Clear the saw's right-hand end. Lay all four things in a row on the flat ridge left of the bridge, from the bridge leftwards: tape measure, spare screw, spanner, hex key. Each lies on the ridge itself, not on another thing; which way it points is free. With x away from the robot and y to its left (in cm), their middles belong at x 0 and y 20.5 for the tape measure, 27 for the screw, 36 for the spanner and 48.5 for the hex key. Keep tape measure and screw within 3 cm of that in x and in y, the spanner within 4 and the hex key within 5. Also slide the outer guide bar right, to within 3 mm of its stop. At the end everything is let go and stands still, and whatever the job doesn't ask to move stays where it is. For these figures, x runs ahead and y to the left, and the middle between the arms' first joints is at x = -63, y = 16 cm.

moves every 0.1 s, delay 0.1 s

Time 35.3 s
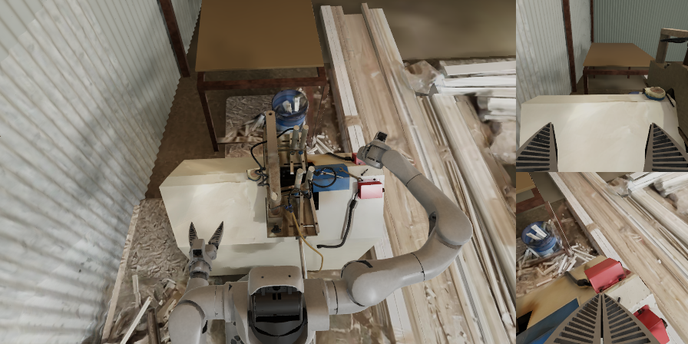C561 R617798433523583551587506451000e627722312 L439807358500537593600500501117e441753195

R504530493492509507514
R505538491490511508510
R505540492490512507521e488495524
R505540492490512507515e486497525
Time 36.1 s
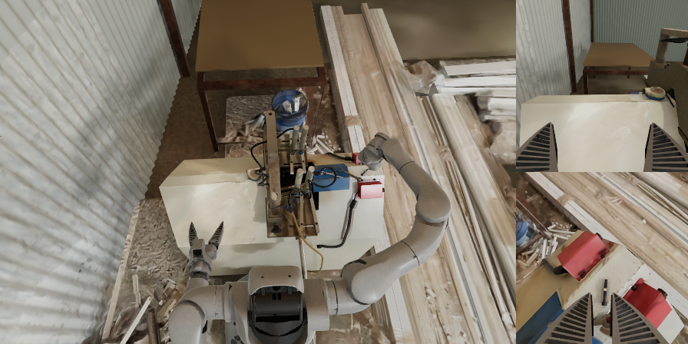C561 R622819429520594529571506430023e621721324 L439807358500537593600500501117e441753195

R498522497496503504500
R497515497497502502500
R496513498
R496512499
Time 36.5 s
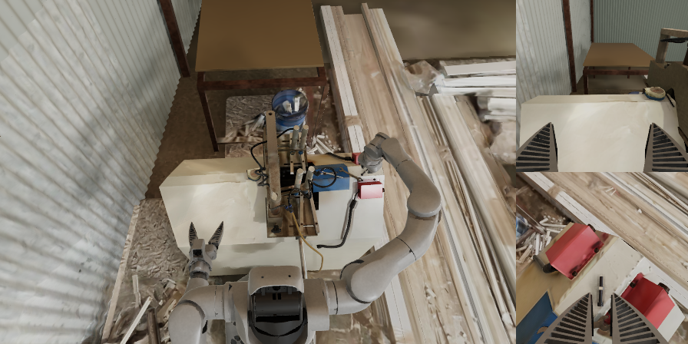C561 R622826429519595524568505427023e618724328 L439807358500537593600500501117e441753195

R497511499
R498510499
R498509500
R499509500
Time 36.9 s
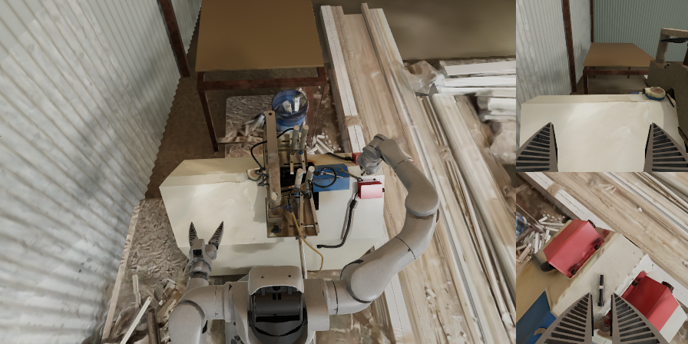C561 R622828429518595523568505427023e617725328 L439807358500537593600500501117e441753195

R498509499
R498508499499500501500
R499506499
R497505499
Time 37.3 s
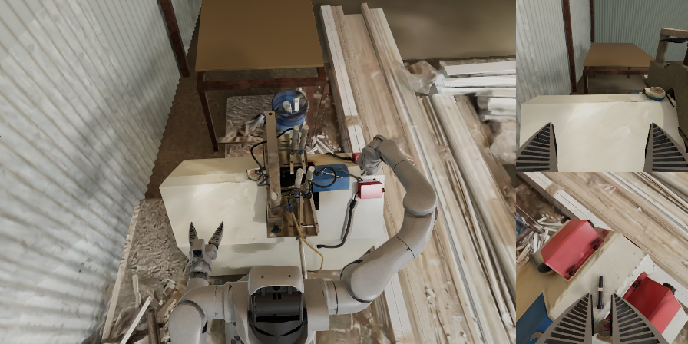C561 R623830429519595523568505426023e617726329 L439807358500537593600500501117e441753195

R495504499
R494503499
R494503499
R495503498
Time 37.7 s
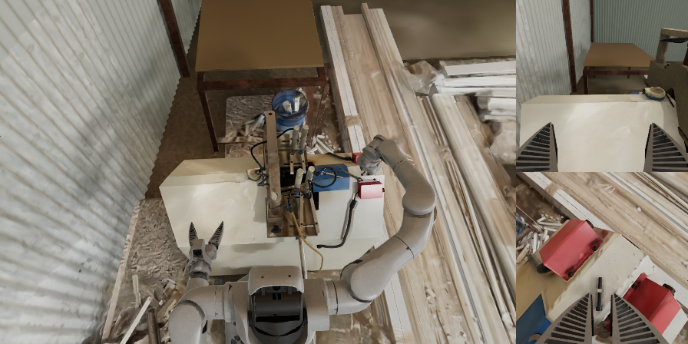C561 R623830429518596523568505426023e617726329 L439807358500537593600500501117e441753195

R496503499
R498502499
hold
hold
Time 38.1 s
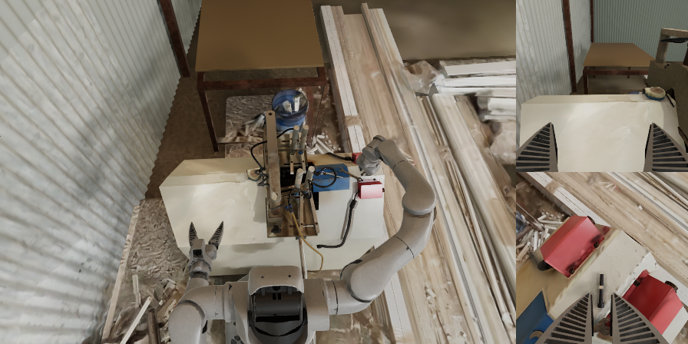C561 R622831429518596523568505427023e617726329 L439807358500537593600500501117e441753195

hold
R499506500501501501500
R498511499
R500509499
R502506500
R503504501
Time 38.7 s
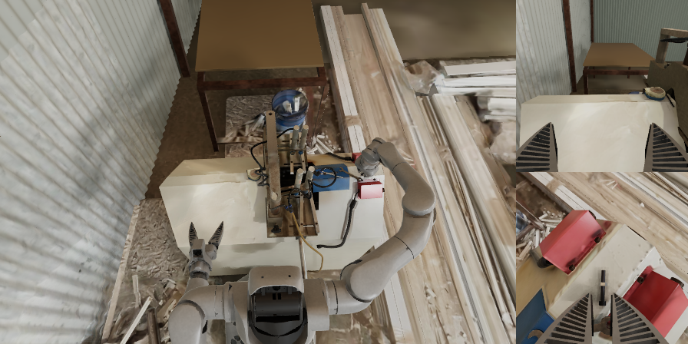C561 R621834429516596523567507426023e617727329 L439807358500537593600500501117e441753195

R503503501
R503503501
R503502501500500500496e499507500
R503501501e499508500
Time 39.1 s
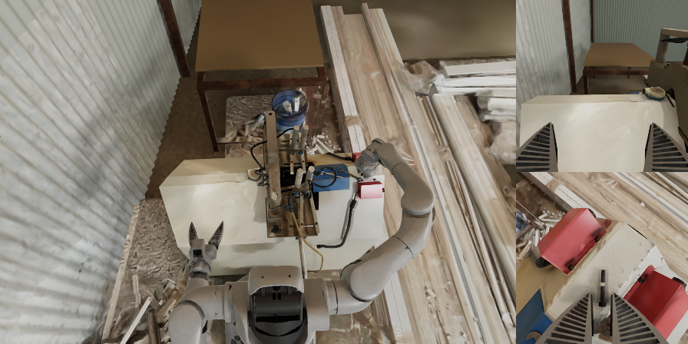C561 R620835429515596524567507426023e617728329 L439807358500537593600500501117e441753195

R507505496499501498495
R506504497
R504501500500500499495
R504501500500500499495
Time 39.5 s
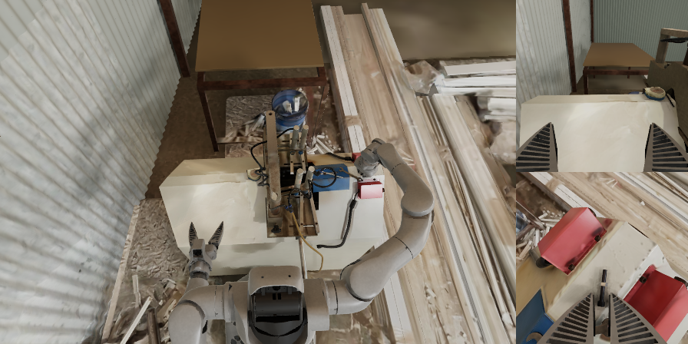C561 R620836429516596523567507426018e616730329 L439807358500537593600500501117e441753195

R504501500500500499495
R504501500500500499495
R504501500500500499495
R503500500500500499495
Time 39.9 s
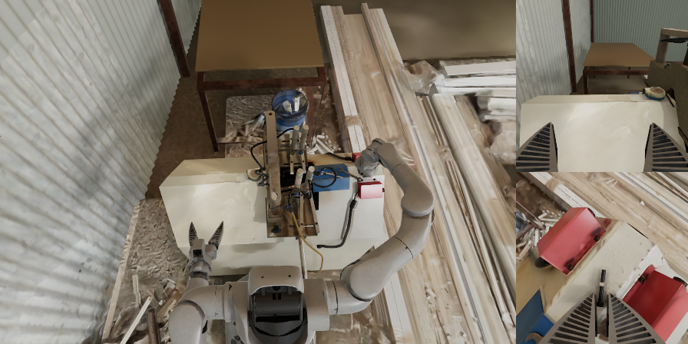C561 R621836429516596523567507426013e616730329 L439807358500537593600500501117e441753195

R503500500500500499495
R503500500500500499495
R502500501500500499495
R502500501500500499495
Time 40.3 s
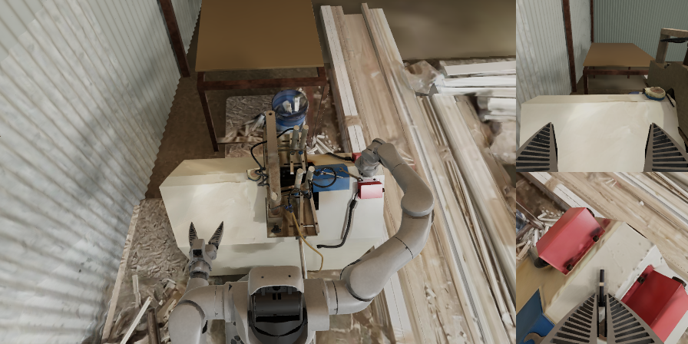C561 R621836429516596523567506426008e616730329 L439807358500537593600500501117e441753195

R503500501500500499495
R503498500500500499507
R502496500
R502493499
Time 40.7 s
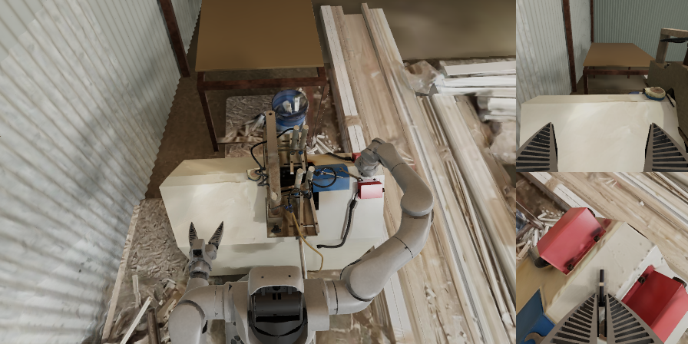C561 R621836429516596522567506426008e616730329 L439807358500537593600500501117e441753195

R503489500
R504491501
R503495501
R502497500
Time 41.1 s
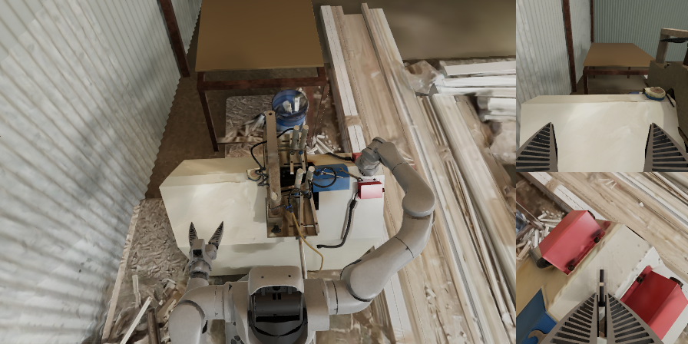C561 R621834429516596523567506426008e617729329 L439807358500537593600500501117e441753195

R502497500
R501498500
hold
hold
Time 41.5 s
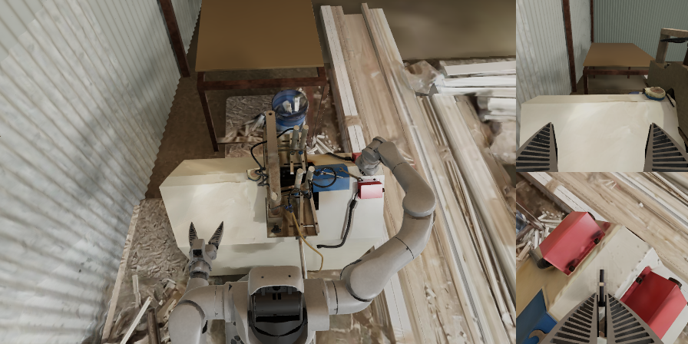C561 R621833429516596523567506426008e617729329 L439807358500537593600500501117e441753195

hold
R501503500
R501506501
R501508501
R500508500
R500506499500500500514
R500504499500500500510
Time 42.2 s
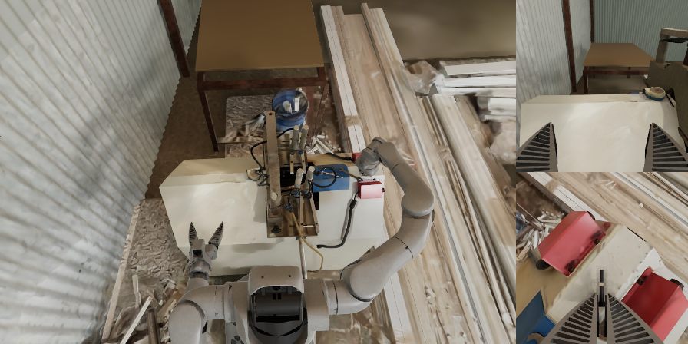C561 R621834429517596523567506426010e616729329 L439807358500537593600500501117e441753195

R500504499500500500505
R500503499
R500503498
R500502499
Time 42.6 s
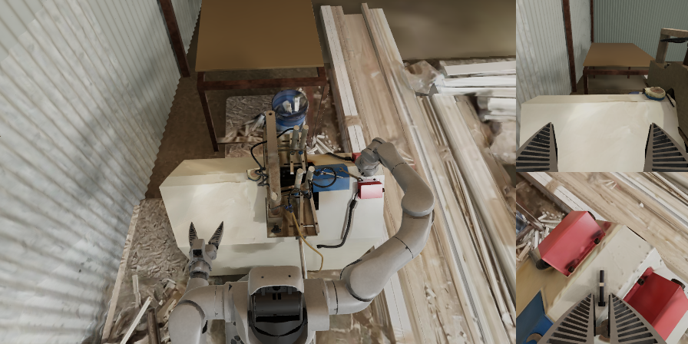C561 R621835429517596523567506426017e617729329 L439807358500537593600500501117e441753195

R500498499
R500494499
R500490500500500500508
R500487501500500500508
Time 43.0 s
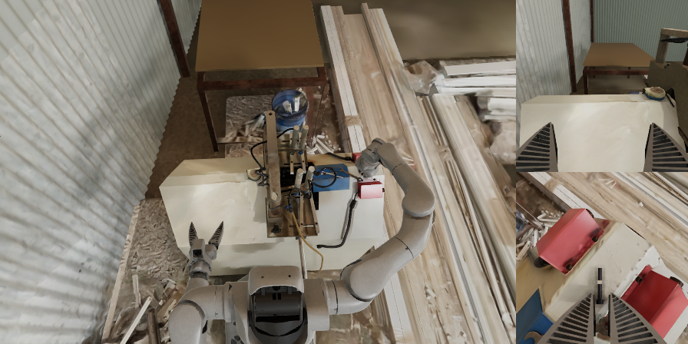C561 R621835428517596523567506426019e617729329 L439807358500537593600500501117e441753195

R499490501500500500505
R497494501
R497496501
R498497502
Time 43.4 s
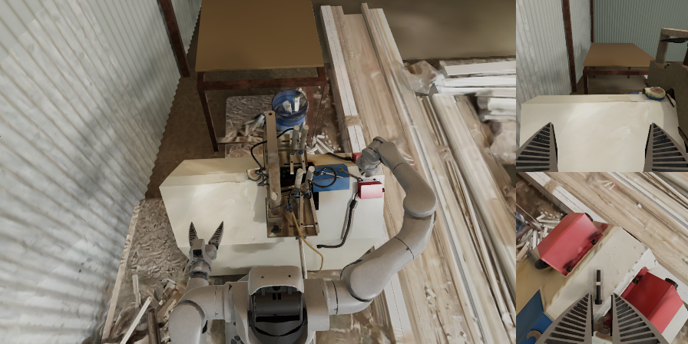C561 R622833428517596522567505426024e617728328 L439807358500537593600500501117e441753195

R498497502
R498497502
R497497501
R498498501
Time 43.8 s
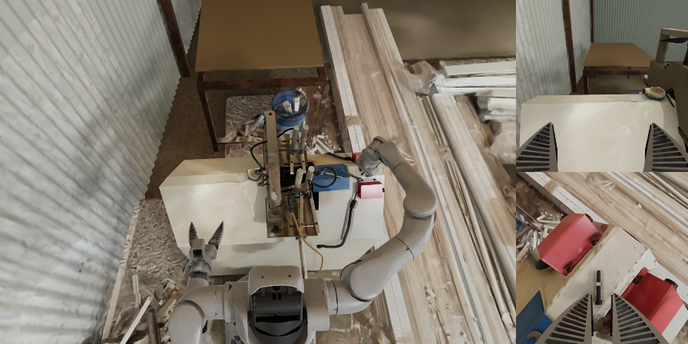C561 R622832428517596522567505426024e617728328 L439807358500537593600500501117e441753195

R498499501
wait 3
R500504502501499501500
R500509504500498500500
R502510501
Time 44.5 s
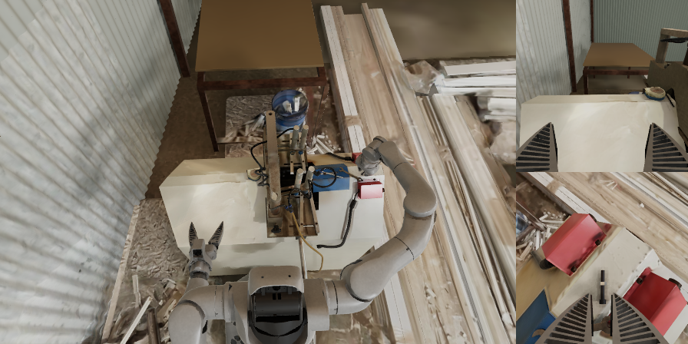C561 R621832429516596523567507426024e617728329 L439807358500537593600500501117e441753195

R501509500
R501507499500499500496
R501506499
R502505498
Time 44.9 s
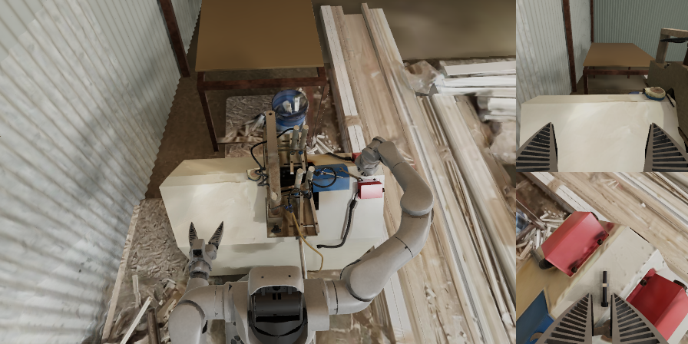C561 R621834430516596523568507427022e616729330 L439807358500537593600500501117e441753195

R503505498
R503505499
R503505499
R502504499500500499495
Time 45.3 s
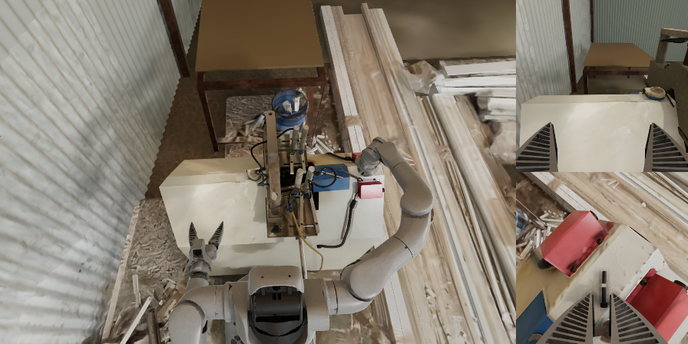C561 R621835430515596523568507427020e616730330 L439807358500537593600500501117e441753195

R502503498500499499495
R502503498500500499495
R503502499500500499495
R502502499500500499495
